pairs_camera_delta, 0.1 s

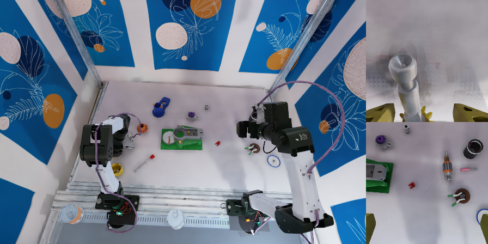R 281 20 765, -7 -11 99, 100 -5 6, 93. L -385 155 1044, -47 64 61, 34 77 -54, 49. Camera 991, 3 -55 -84

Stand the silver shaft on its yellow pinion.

R: position x=+0 y=+0 z=+0 rotation rx=-0.1 ry=+0.0 rz=+0.0 | L: position x=-2 y=-5 z=+7 rotation rx=+2.1 ry=-0.3 rz=+0.4 grip=-1
